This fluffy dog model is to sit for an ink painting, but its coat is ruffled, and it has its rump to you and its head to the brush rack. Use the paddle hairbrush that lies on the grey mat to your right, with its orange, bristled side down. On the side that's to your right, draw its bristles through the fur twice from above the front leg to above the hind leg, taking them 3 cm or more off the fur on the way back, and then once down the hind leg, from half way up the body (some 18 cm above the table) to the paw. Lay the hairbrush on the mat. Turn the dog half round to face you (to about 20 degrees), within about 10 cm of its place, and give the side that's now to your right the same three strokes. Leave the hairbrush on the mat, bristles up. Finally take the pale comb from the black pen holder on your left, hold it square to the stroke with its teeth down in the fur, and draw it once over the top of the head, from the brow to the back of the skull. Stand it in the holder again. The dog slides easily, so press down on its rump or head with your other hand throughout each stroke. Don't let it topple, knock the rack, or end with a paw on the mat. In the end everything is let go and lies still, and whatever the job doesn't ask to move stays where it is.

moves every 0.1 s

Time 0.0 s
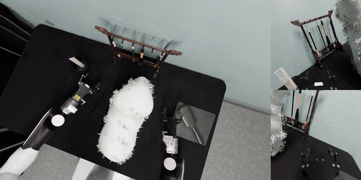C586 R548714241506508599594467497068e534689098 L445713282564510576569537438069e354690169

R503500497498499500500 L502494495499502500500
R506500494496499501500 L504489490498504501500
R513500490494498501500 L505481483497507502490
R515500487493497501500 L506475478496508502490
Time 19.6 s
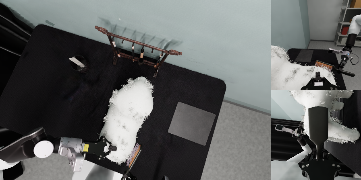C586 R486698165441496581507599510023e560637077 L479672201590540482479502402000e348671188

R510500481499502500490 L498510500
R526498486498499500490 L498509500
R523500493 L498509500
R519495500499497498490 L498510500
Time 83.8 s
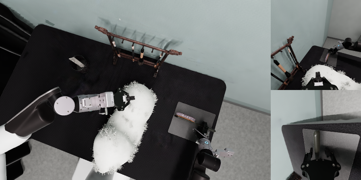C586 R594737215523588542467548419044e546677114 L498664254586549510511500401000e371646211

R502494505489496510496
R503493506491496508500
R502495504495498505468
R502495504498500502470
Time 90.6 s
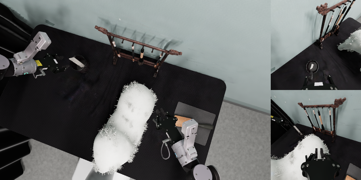C586 R522666243459547578591527531009e556661116 L420680296545585528555499416041e354628206

R471486516505485490500e504477525 L488509509499498503500e508493503
R473489515505485490500 L488508509499498504500
R474492514505486491500 L491508508499498503500
R482495510503491494500 L496506505
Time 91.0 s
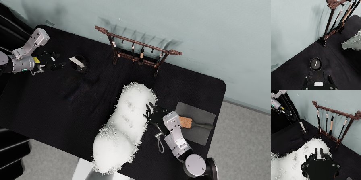C586 R511663249451548572586513550009e557654125 L415682300542586529557500418041e357626207

R485499507502493495500 L500507503499499502506
R486502506503493495500 L502509502499499502506
R486503505502493496500 L503509501
R489503504501495497500 L502507501499499502500
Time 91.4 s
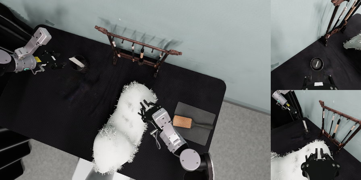C586 R506663251447549569581506558009e556651129 L415684301539587529559500419046e358626208

R491502504501496497500 L503505501
R494502502501497498500 L504504501
R495502502501497498492 L502505501
R494502503501497498492 L503506501
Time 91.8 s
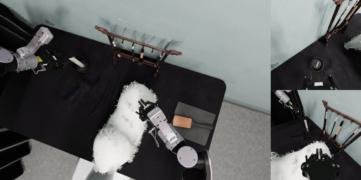C586 R504663252445550568579502562002e555650131 L415686301539588528559500419046e359627208

R492502503501497498500 L503506501
R493503502501497498500 L504505501499500501500
R496502501 L503504500
L503503499
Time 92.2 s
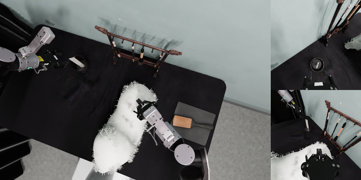C586 R502664253444550566577500564000e555650133 L416686302538588528559500419046e361627209

L502502499
L502502499
L502502499
L502502499
L501502499
hold
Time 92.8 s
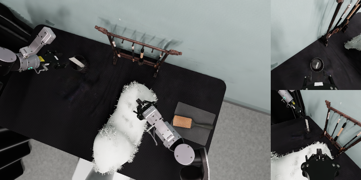C586 R502664253444550566577500564000e555650133 L416687301538588528559500419046e361627209

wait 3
L503506502
L505511503
L510521506500501500500
L513528509
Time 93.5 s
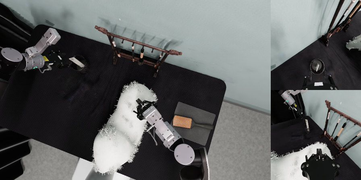C586 R502664253444550566577500564000e555650133 L419693303538588528558500419046e365630210

L513529508500501500500
L511525506
L507516505
L505511503
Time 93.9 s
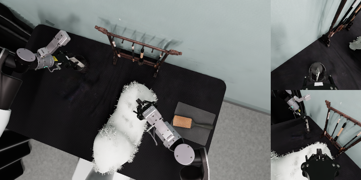C586 R502664253444550566577500564000e555650133 L422702306538589527558501418046e371634212

L503504502500500499483
L502501501500500499483
L501499501500500500475
L501499500500500500483
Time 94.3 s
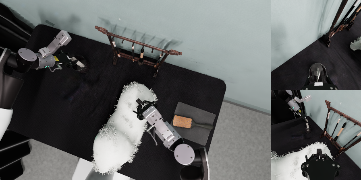C586 R502664253444550566577500564000e555650133 L423703306538588527558501418023e373634212

L501499500500500499490
hold
hold
L498500501
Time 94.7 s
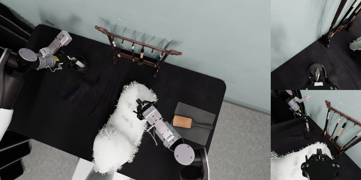C586 R502664253444550566577500564000e555650133 L423703306538588527557500418017e373634212

hold
L499500500500500500489
L500500499500500500489
L500500500500500500494
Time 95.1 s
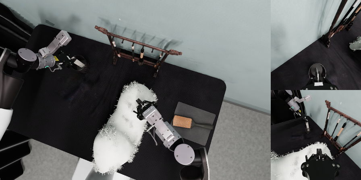C586 R502664253444550566577500564000e555650133 L423702306538588527558500418004e372634212

hold
hold
L502500499
L502500499500501500496
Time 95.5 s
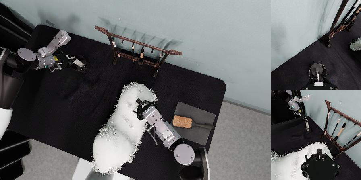C586 R502664253444550566577500564000e555650133 L423702306538588527558500418004e372634212

hold
hold
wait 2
L500494500
L500487500
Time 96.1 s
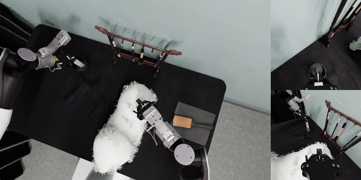C586 R502664253444550566577500564000e555650133 L423701306538588527557500418004e372634212

L500474500
L498465501
L497469502
L497469502
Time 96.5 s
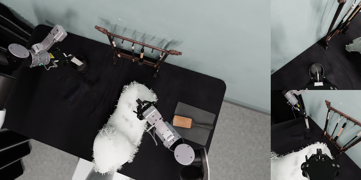C586 R502664253444550566577500564000e555650133 L424690305539588527557500418004e372628212

L497466501
L498466502
L500467497501500498496
L502466490501501495497
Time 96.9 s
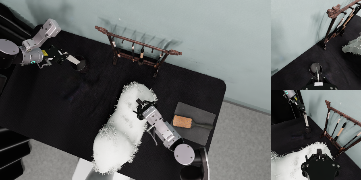C586 R502664253444550566577500564000e555650133 L424678304540588527557499418004e370623211

L500472491500501495496
L499478485501502492496
L502480475501503488496
L498482476500502488496
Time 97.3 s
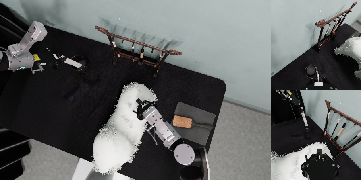C586 R502664253444550566577500564000e555650133 L425668297552582526553493416004e358623207

L500483475500503488496
L502482471501503487496
L500484474501502488496
L500484473500503488496
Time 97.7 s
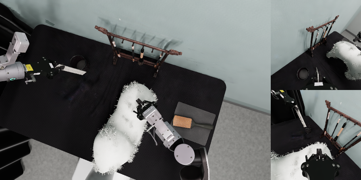C586 R502664253444550566577500564000e555650133 L427661286566571523547484413004e346626201

L502482471501504486496
L499484475501503488496
R500501500 L498485474500502489496
R500502500 L501482471500503487496
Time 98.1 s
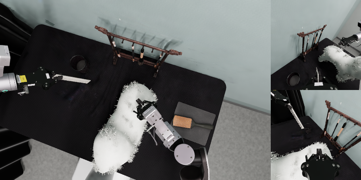C586 R502664253444550566577500564000e555650133 L429654274580557519539476411004e336629194

R500503500 L499483474501503488496
R500508500 L498484474500503489496
R500513500 L499481471500504488496
R500515500 L499482473500504489496
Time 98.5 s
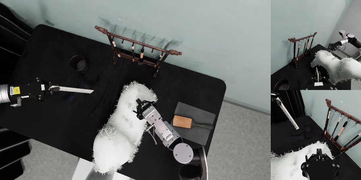C586 R501667253444550566577500564000e554651132 L430646263589543514529471409004e329630186

R500514500 L499482473500504489496
R500513500 L499480471500504487496
R501513500 L498482472500503488496
R501512500 L499483472500503489496
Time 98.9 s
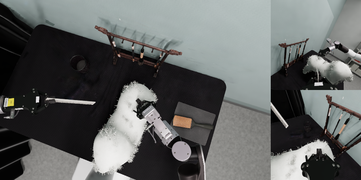C586 R501671253444550566577500564000e554653132 L430638252596526509518467407004e324631178

R500510500 L500481470500504488496
R500508500 L499482472500504489496
R500508499 L499483472500504489496
R501509499 L500481471500504487496
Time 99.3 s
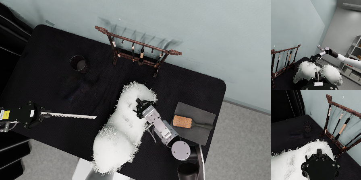C586 R501672253444549567576499564000e554653131 L431630240600509503506465406004e321630172

R501509499 L500483472500504488496
R501508499 L499484472499504489496
R501508499 L500482471499504488496
R501508499 L500483472500504489496
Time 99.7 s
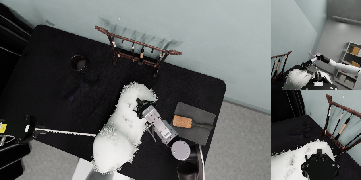C586 R501673253444549567576499564000e554653131 L431622228600491496493465407004e318630166

R501507499 L501485470501505489496
R501507498 L502484468501505487496
R501507498 L502488473500504490496
R501506499 L506502474503504492496
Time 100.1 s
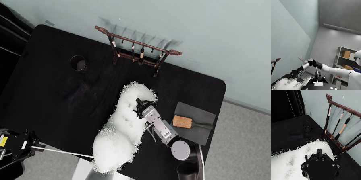C586 R501673253444549567576499564000e554653131 L432616217596476489482470407004e317630163

R501506499 L510511472507505492496
R501507498 L512516473506506494496
R501506498 L513517474506506495496
R501506499 L514521474508506495496
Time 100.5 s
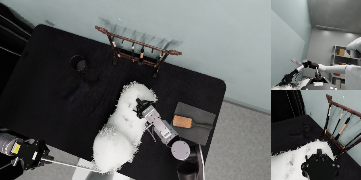C586 R501673253444549567576499564000e554653131 L437622206593469479473483405004e318630166

R501506499 L516523473508506494496
R501506498 L511515482504504496496
R501506498 L510515482504504497496
R501506499 L513519478507504496496
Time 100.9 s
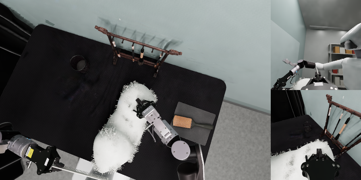C586 R501673253444549567576499564000e554653131 L442629198589465470467494406004e321632172

R501507499 L515522476507505495496
R501507498 L510514484504504497497
R501506498 L509513491
R501506498 L509514494501501499496
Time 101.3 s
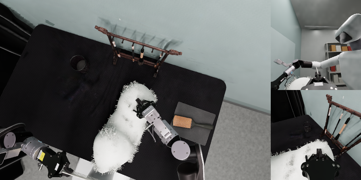C586 R501673253444549567576499564000e554653131 L446635191586464464462501407004e324634178

R501506499 L509514494501501499496
R501506499 L508511496501501499496
R501507498 L506509496e504509505
R501506498 L504507497e503509503
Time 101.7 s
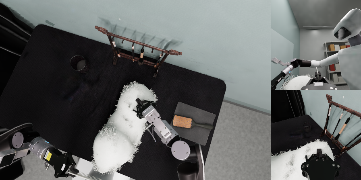C586 R501673253444549567576499564000e554653131 L449640189585463462461503408004e326636181

R501506498 L503506499
R501506498 L504506500
R501506498 L505506500
R501507499 L504506500
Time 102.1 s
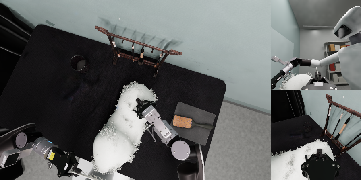C586 R501673253444549567576499564000e554653131 L450642189585463462461503408004e327638182

R501507499 L503505500
R501506498 L502502500
R501506498
R501506498
